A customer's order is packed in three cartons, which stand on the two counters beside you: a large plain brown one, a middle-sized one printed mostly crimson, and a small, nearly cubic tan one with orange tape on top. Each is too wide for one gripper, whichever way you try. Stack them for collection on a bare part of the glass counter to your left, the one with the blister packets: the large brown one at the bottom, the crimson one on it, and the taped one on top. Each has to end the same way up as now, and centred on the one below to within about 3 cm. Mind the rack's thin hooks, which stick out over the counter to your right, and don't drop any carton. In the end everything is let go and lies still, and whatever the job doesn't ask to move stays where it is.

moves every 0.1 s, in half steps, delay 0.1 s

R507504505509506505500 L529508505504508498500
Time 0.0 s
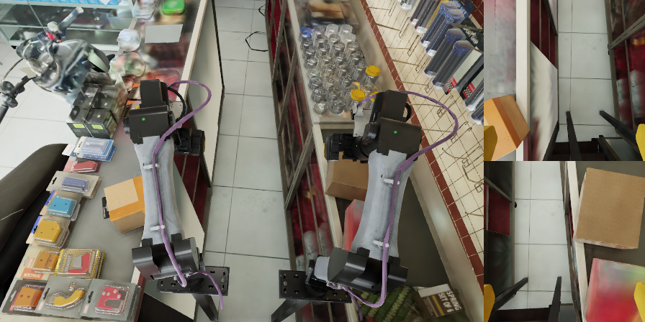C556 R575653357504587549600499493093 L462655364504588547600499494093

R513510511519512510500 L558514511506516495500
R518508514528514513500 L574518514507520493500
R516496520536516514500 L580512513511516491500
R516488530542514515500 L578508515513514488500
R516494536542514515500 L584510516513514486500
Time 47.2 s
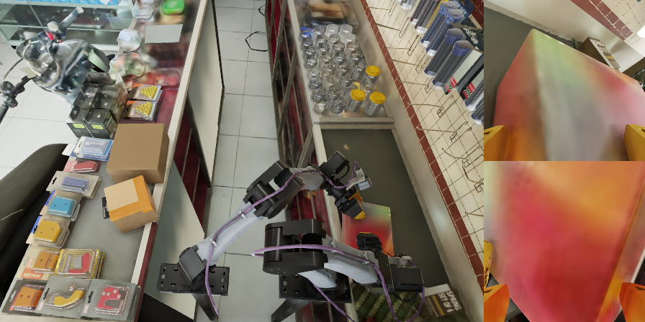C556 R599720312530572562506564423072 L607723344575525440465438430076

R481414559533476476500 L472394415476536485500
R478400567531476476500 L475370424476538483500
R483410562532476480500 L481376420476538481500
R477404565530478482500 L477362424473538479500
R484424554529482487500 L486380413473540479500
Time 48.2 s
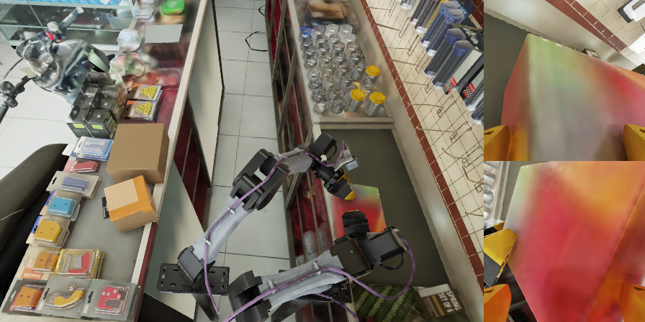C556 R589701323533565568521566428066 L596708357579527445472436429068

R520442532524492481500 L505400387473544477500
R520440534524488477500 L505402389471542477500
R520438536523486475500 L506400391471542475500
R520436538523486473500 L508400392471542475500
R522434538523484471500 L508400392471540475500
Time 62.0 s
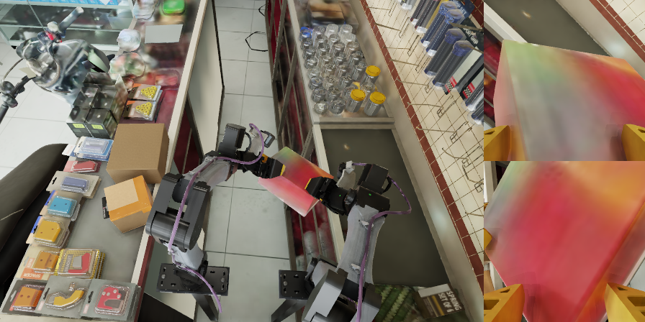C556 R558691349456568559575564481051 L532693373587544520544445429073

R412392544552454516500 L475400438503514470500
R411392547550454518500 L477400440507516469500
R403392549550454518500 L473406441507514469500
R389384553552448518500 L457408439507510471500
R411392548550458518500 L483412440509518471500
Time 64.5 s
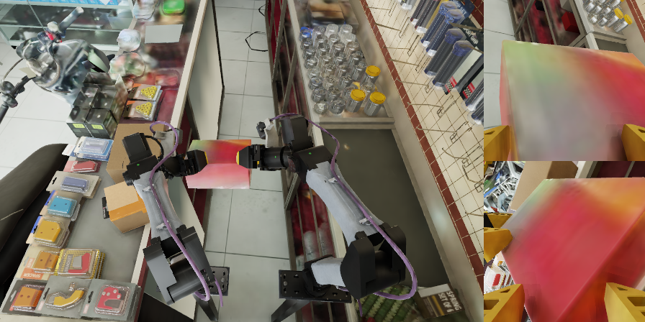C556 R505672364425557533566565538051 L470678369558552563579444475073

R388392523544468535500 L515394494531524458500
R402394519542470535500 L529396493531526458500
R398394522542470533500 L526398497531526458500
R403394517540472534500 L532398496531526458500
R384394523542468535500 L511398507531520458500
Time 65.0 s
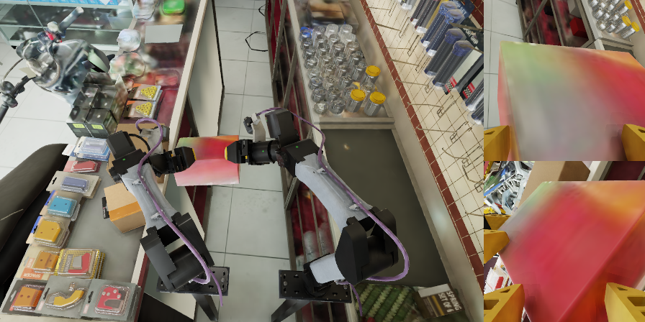C556 R495671369423555530563565542051 L460676371554552566580444479073

R374396525540468536500 L501400510532516460500
R385394519540470536500 L513400509531518458500
R397394512540472536500 L525404505534520460500
R393392514541472538500 L523404511534520460500
R401392511541472538500 L529404509531520458500
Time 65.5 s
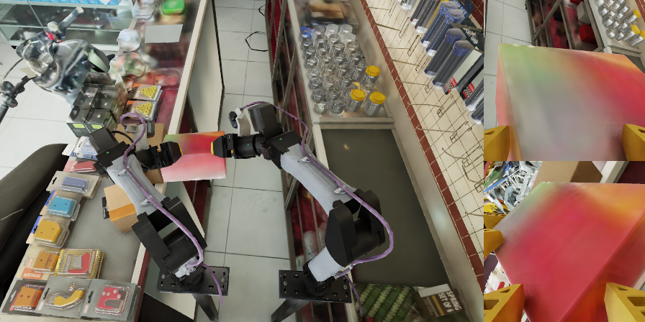C556 R487672373422555528562565545051 L452674373551553568581445482073

R379392520541470538500 L510404521532518460500
R396394510538472536500 L527408511532520460500
R381392516539472538500 L512406521532516460500
R398394506539472538500 L527410511532518460500
R402394503539472538500 L531408510532518460500
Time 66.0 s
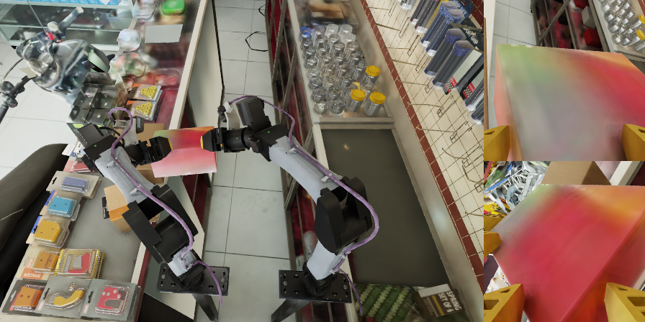C556 R479671378420554527560565547051 L444673377549553569582446483073

R388396507539472538500 L518412518532516460500
R394394504537472538500 L526412517532518460500
R374396510537472538500 L507412527532516460500
R393398498536472536500 L524414517532518460500
R387396501537472538500 L521414522532516460500
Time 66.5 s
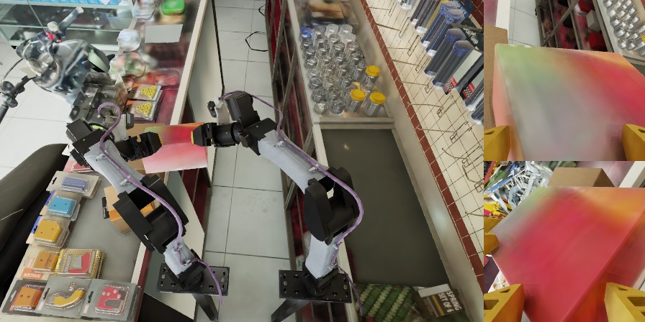C556 R471672383419553526559565549051 L436673380548553570583446485073

R375400500534472536500 L509416525532514462500
R385398497535474538500 L517416522532516460500
R371406497532472537500 L503418528532514462500
R391408484530474535500 L524420517532516460500
R392402488532474537500 L526418519532516462500
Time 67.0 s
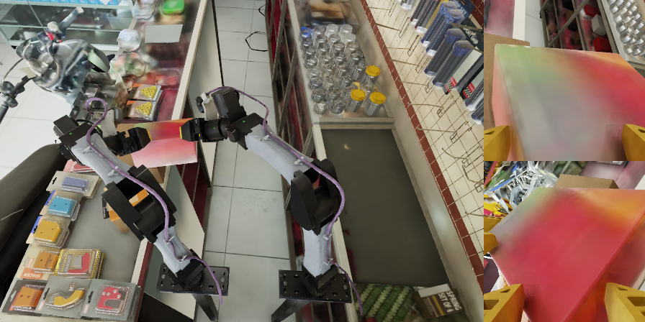C556 R462672388419552526557564551051 L428673385546554571583446486073

R384412485530474535500 L515422522532516462500
R364420491528474535500 L493424531532514462500
R373422484528474535500 L505426526532514462500
R394424474526474533500 L524428515532514462500
R390422472526476533500 L522426516530514460500
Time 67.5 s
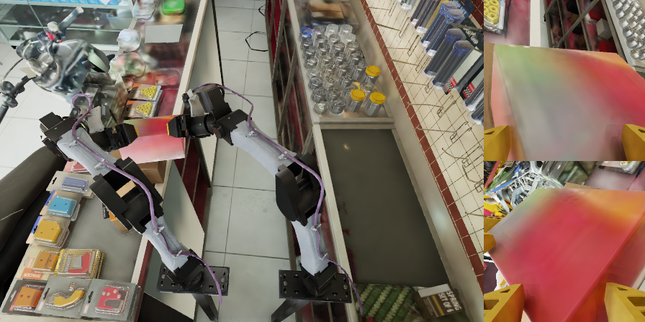C556 R452675392418552525556564553051 L418674388545553572584447487073

R369424479526476535500 L503430524530512460500
R374426474526474535500 L507432523530512460500
R369436465524474533500 L504440518528510461500
R369444463522474534500 L504442516525510459500
R359448466522476534500 L494448519526510461500
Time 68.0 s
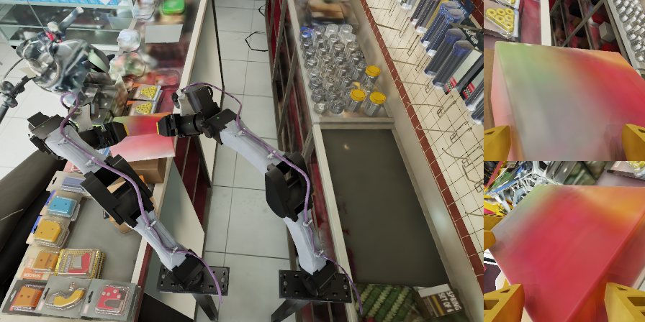C556 R443675395417549526555563555051 L408675391545553572584448486073

R359456462520478532500 L490454515525510459500
R385464463520482530508 L513456507526510465505
R414468468521486528508 L536454502527510471505
R437486481517492522524 L552462500523508473515
R449508494514496518520 L551472504522506477512
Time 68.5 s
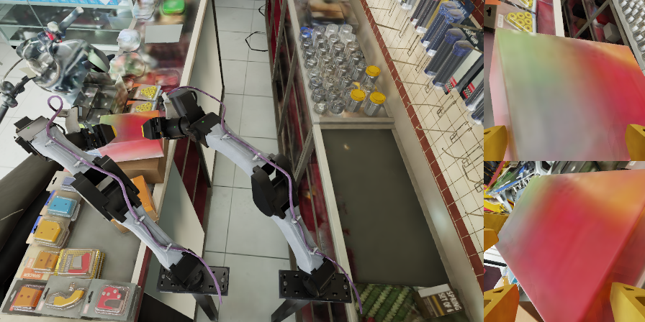C556 R434679394417549526554563555067 L400680392545551573583447485083

R454522499512500513510 L545478505518504484506
R465554508504506504500 L537496504511502487500
R471578511500508498500 L535512504504500485500
R478598515495510493500 L532524502498500486500
R504584518495508494500 L526498497496500482500
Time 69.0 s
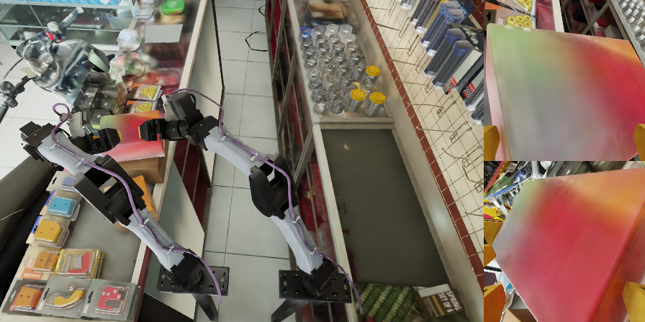C556 R433682396418549530556562555078 L401682391542550575586453483090

R532554518 L519468494498502480500
R548522519 L515448490500502480500
R553476504 L517410470503500477500
R558434495 L519390452506500479500
R544438495 L517414456506502479500
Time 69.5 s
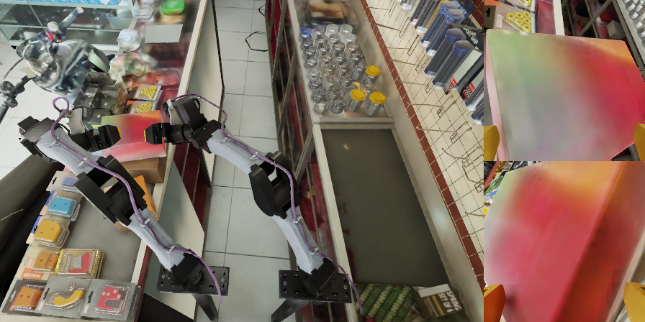C556 R438687397420552529559563551078 L403674389542554573586452485090

R526440495 L512442466508500479500
R508442499511500507500 L508472481508500479500
R500444502513500509500 L503484490510500481500
R498440504515500510500 L497482494512500484500
R497440506515500510500 L496482496515498486500
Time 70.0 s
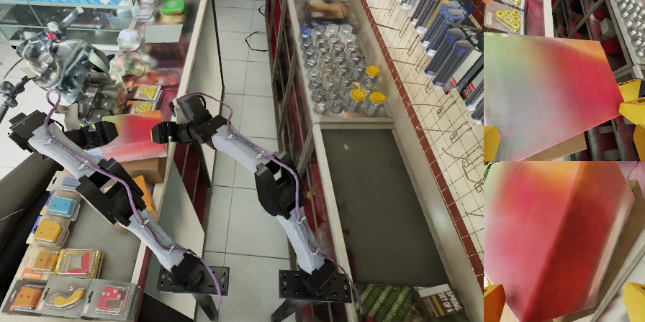C556 R442687395422557527562562547078 L406669385545555571585449486090

R497438506516500512500 L492482499515498486500
R497438506516500512500 L492482499515498486500
R497438506516500512500 L492482499515498486500
R497438506516500512500 L492482499515498486500
R497438506516500512500 L492482499515498486500
R497442506515500510500 L492482499515498486500
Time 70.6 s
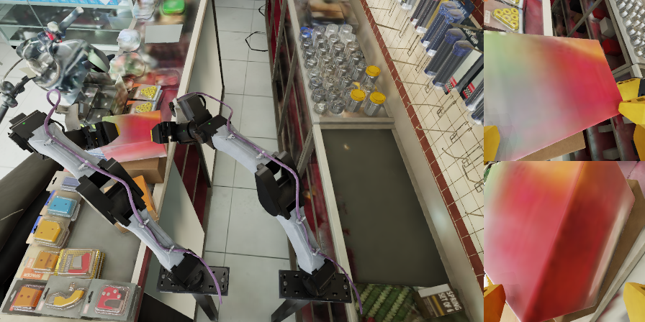C556 R442685395422556527562562548078 L406669385545554571585449485090

R495454507513500511500 L492484501515498488500
R493472509511500507500 L496484504513498490500
R493488509509500505500 L501486508509500493500
R495494509506500503500 L505488507507500493500
R495494509506500503500 L503488508507500495500
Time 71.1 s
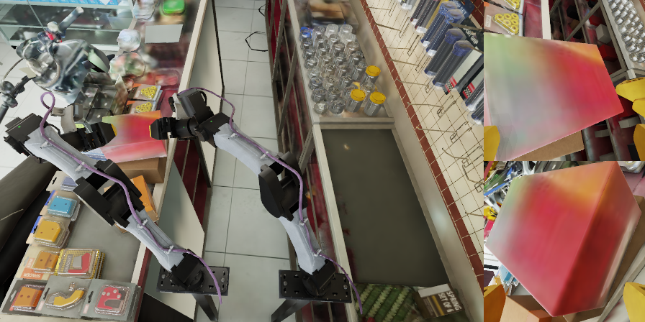C556 R442680395420553529560562550078 L404668384546551573583447485090

R495494509506500503500 L505490506507500495500
R495494509506500503500 L503490506507500495500
R495494509506500503500 L503490506507500495500
R495494509504500504500 L503490506506500495500
R495494509504500504500 L503490506506500495500
R495496507 L503490506506500495500
R495498507 L503490506506500495500
R497498506 L503490506506500495500
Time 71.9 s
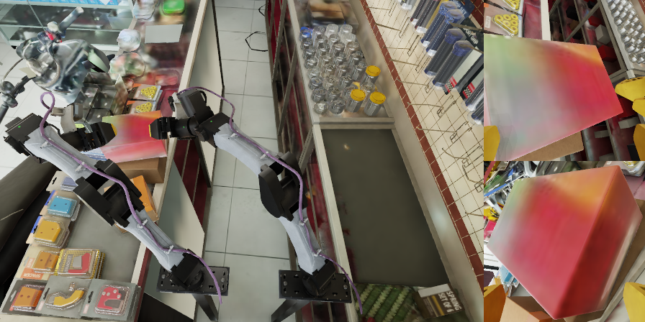C556 R442679395420552530559562551078 L404668385546550573583446485090

R497498506 L503492506506500495500
R497498506 L502494504
R497498506 L502498504
R497498506
R497498506
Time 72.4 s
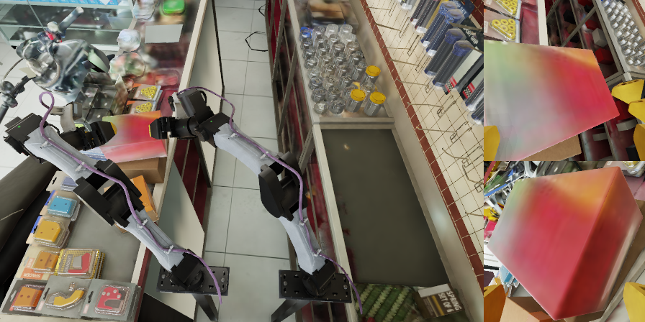C556 R442679395420552530559562551078 L404667385547548574582446483090

R497498506
R496500504
R496500504
R498504504
R498504502
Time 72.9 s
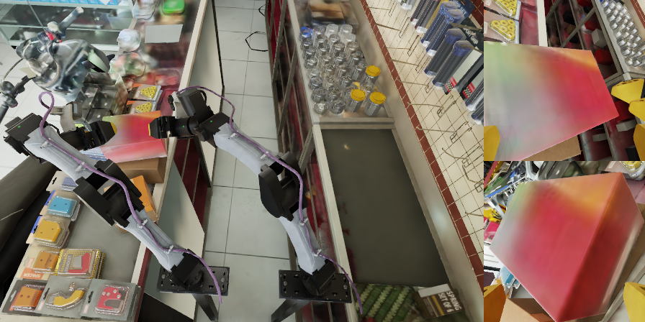C556 R441678396420551530559562552078 L405667385547548574582446483090

R498506502
R510510479504500500492 L497506470494494505489
R521514453508498499492 L493512440491488509489
R530520430510498497500 L492510414487484514494
R522504443512498501500 L489486421491486523500
